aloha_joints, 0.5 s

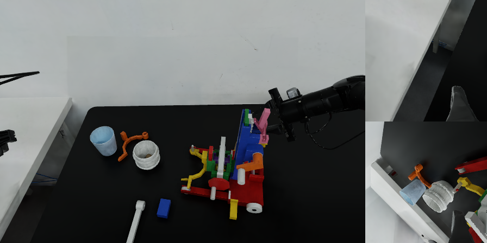R joints -5 121 -83 62 64 10, 445 -164 162, 18 78 -60, -69 -33 -64, 40. L joints 23 66 -54 1 45 -2, 284 412 292, 56 24 -79, 38 -93 -1, 37. Camera 20 25 635, 68 3 -73, -1 -100 -4
[0.402, 1.154, -0.948, 0.015, 0.785, -0.032, 0.37, -0.088, 2.115, -1.441, 1.078, 1.109, 0.182, 0.40]

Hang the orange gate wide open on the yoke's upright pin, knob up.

[0.402, 1.154, -0.948, 0.015, 0.785, -0.032, 0.36, -0.015, 2.001, -1.482, 0.990, 1.081, -0.069, 0.40]
